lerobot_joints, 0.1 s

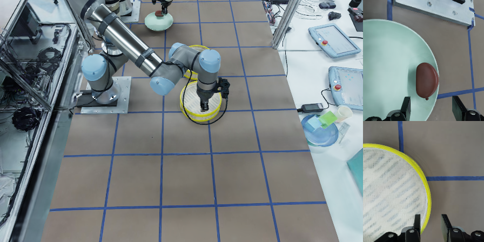R joints 57 -79 109 -121 -90 -32, 509 -544 135, 0 0 -100, 0 -100 0, 30. L joints -107 -94 -126 -75 115 154, 299 262 95, -24 52 -82, 2 85 53, 55. Camera 403 -1102 1009, 0 48 -87, 100 -2 -1
{"right_j1.pos": 57.2, "right_j2.pos": -79.4, "right_j3.pos": 109.3, "right_j4.pos": -121.3, "right_j5.pos": -89.7, "right_j6.pos": -32.5, "right_grip.pos": 34, "left_j1.pos": -106.9, "left_j2.pos": -94.4, "left_j3.pos": -125.9, "left_j4.pos": -74.6, "left_j5.pos": 114.9, "left_j6.pos": 154.4, "left_grip.pos": 63}

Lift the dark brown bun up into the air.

{"right_j1.pos": 57.2, "right_j2.pos": -79.4, "right_j3.pos": 109.3, "right_j4.pos": -121.3, "right_j5.pos": -89.7, "right_j6.pos": -32.5, "right_grip.pos": 34, "left_j1.pos": -104.6, "left_j2.pos": -96.3, "left_j3.pos": -130.5, "left_j4.pos": -67.6, "left_j5.pos": 115.7, "left_j6.pos": 156.8, "left_grip.pos": 63}
